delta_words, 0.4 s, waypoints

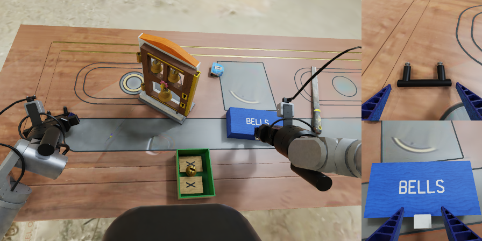R 361 627 282, 5 77 63, 100 0 -7, 58. L -405 701 328, -31 59 74, 92 0 39, 102. Camera 723, 8 90 43, 100 -9 0

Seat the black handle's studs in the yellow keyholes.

R right 0 tipaway 0 close 1 L left 1 down 9 away 6 tipaway 0 close 3
